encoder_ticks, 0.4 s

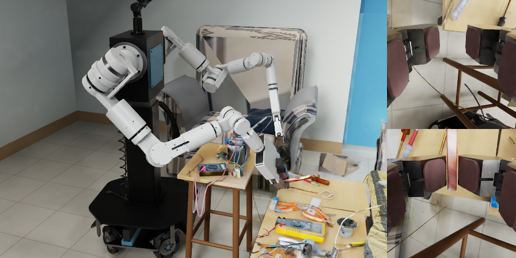R joints 134 -88 54 71 37 -66 -140, 705 -119 82, 44 50 -75, -2 -83 -56, 15. L joints -136 -81 129 -78 -46 86 -37, 682 189 141, 20 -39 -90, -11 -92 38, 40. Torso joints 16. Base. Camera 600 -1864 956, -17 92 -34, 98 18 0
3570,1050,2667,2858,2471,1295,461,15,502,1125,3515,1161,1527,3024,1628,40,16,0,0,2048

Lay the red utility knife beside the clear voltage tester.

3593,1025,2653,2816,2483,1305,444,14,502,1125,3515,1161,1527,3024,1628,40,16,1,2,2022
